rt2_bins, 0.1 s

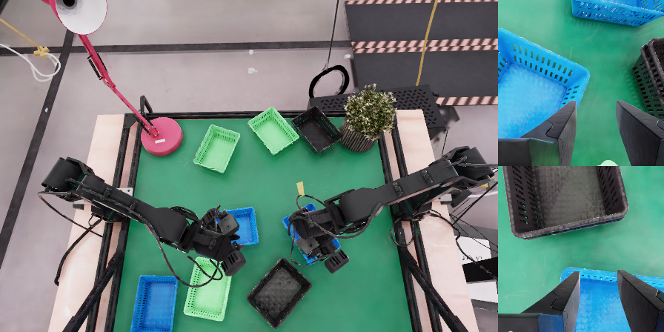R -134 -130 107, -30 32 -90, 81 58 -7, 26. L -114 59 122, 8 -59 -80, -84 -47 26, 27. Camera -265 2 1005, 40 3 -92, 0 -100 -3

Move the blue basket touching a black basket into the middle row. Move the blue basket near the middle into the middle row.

0 128 126 128 127 125 126 166 132 130 128 129 128 125 165
